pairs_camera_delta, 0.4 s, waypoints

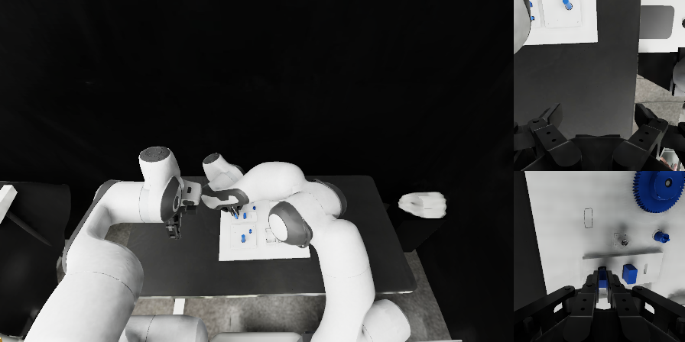R -99 190 1214, 22 73 65, 97 -19 -12, 9. L -251 175 878, -3 66 75, 1 75 -66, 85. Camera 1093, 2 -65 -76

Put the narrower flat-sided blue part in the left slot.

R: position x=+4 y=+5 z=+5 rotation rx=+4.3 ry=-6.2 rz=+5.3 grip=-9
